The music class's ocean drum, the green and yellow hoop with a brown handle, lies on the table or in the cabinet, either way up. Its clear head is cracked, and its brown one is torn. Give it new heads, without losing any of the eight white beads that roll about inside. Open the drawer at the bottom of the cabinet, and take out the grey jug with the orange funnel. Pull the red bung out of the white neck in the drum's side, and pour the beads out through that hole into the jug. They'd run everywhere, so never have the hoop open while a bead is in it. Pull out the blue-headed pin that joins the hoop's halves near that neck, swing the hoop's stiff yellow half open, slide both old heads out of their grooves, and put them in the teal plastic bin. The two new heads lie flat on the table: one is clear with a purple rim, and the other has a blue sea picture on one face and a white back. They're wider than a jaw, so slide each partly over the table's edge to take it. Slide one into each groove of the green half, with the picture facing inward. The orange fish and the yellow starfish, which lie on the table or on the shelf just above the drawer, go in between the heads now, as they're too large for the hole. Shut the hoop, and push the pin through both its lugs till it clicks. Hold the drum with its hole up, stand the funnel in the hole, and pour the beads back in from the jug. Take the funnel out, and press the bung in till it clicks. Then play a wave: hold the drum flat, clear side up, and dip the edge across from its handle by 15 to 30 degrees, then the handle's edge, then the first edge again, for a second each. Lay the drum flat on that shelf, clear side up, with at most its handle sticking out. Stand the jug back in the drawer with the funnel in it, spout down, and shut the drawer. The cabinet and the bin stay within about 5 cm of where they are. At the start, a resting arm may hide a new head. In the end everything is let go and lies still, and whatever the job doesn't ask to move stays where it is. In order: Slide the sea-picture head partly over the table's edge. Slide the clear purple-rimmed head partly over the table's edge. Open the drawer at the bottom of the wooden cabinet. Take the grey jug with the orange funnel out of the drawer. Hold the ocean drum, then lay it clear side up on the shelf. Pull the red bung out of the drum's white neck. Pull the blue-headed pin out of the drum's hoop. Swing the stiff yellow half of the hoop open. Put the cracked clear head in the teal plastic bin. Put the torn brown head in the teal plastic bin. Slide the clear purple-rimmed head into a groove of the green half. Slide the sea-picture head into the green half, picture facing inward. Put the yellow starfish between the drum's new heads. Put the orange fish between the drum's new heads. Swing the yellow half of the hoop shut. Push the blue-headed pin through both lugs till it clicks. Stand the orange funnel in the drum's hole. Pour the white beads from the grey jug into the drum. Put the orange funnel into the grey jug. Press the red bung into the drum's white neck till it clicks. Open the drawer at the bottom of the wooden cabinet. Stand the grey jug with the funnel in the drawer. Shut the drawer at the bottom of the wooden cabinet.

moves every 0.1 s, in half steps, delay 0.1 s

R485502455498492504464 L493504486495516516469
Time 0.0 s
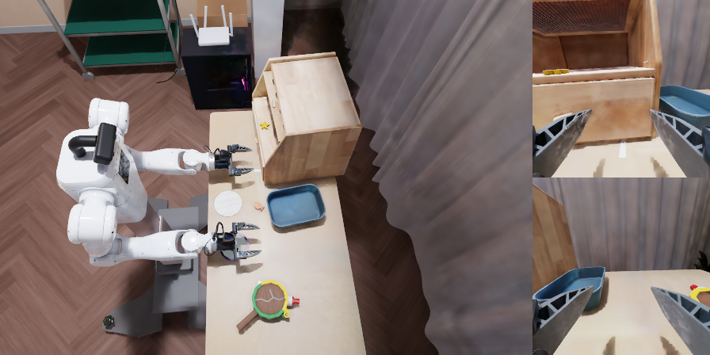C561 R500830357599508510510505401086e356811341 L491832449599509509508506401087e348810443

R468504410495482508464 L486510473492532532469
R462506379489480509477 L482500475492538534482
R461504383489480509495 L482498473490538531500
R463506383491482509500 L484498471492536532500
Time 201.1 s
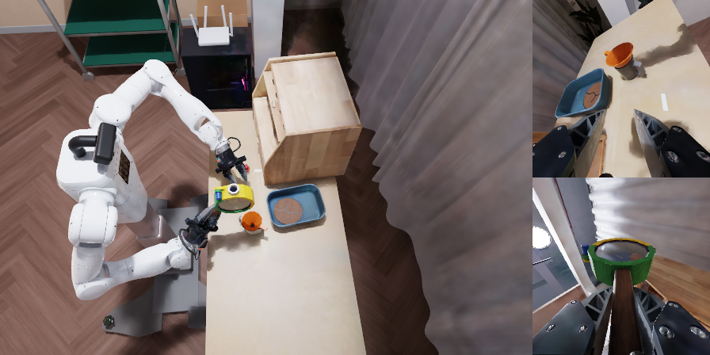C561 R461796381563439548567574506024e353805316 L479833424549562438414545477039e391760508

R516514535 L493524572473462518500
R516514535502496500490 L495526576473460518500
R516516533 L495526576473460516500
R514514535500496500490 L491526574473460516500
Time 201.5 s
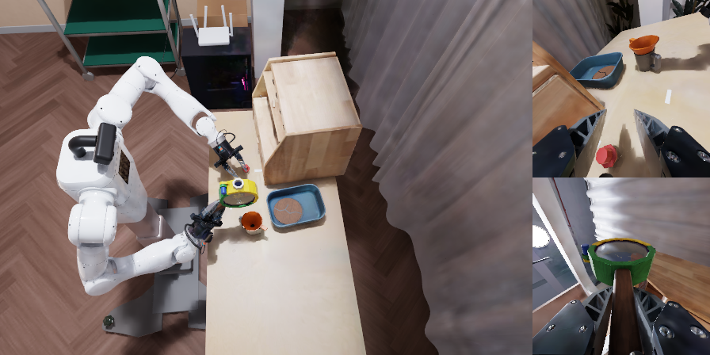C561 R465799387562439549567574507024e358808321 L478838439558555441420525445039e383759511

R514514535 L493526576475460516500
R516514535500496500490 L493526574475460518500
R516514535 L493526574473460518500
R509506521 L497516546485478509500
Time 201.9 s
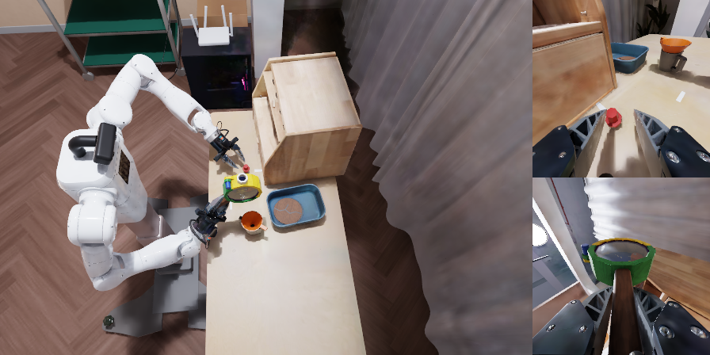C561 R468803394561440551567574508024e362810324 L476843453568552448439501421039e378758512

R501500508 L499506518500494502500
hold
hold
hold
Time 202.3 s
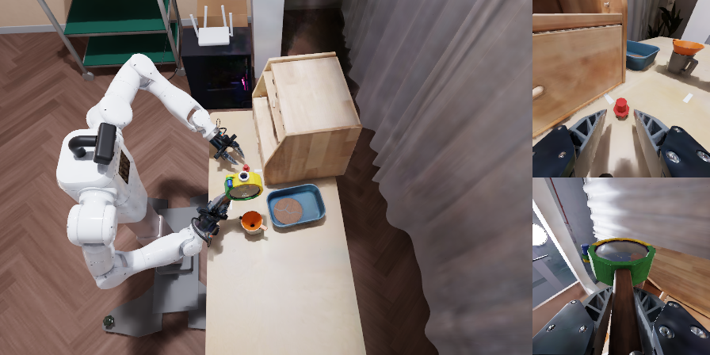C561 R468803394561439551567574508024e363810326 L476844455569553450441500419039e378758512

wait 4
L513512489
L527524478
L534528474
L535526480
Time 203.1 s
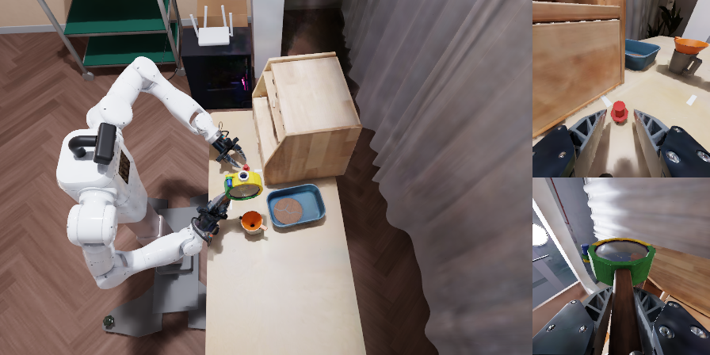C561 R468803395561439551567574509024e364810326 L480848451569553450441500419039e381761510

L527518486
L519510491
L508504499
L504502502
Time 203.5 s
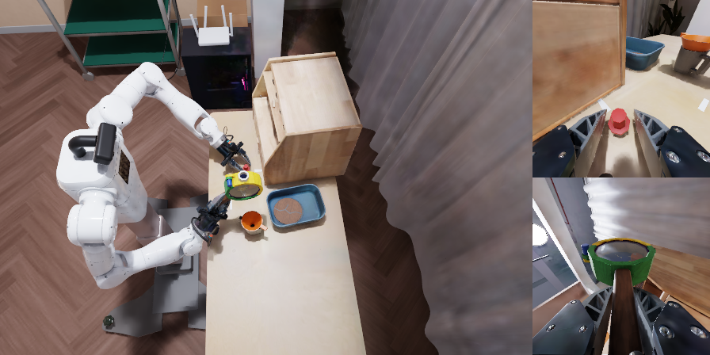C561 R468803395561439551567574509024e364810326 L484850449569553450441500419039e384765508

hold
hold
hold
hold
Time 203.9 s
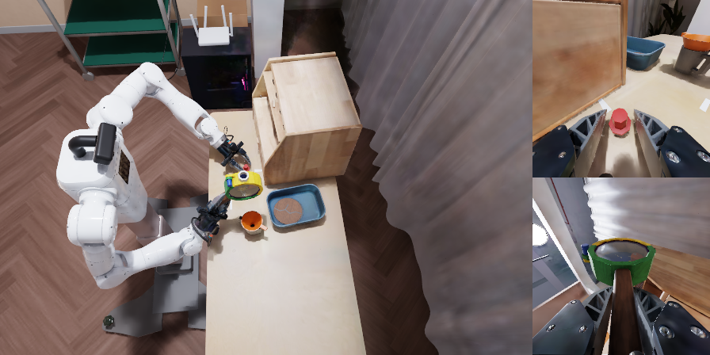C561 R468803395561439551567574509024e364810326 L484850449569553450441500419039e385765508

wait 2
L500498498498500500461
L500500498498500500461
L500500500500500500475
L500500500500500500480
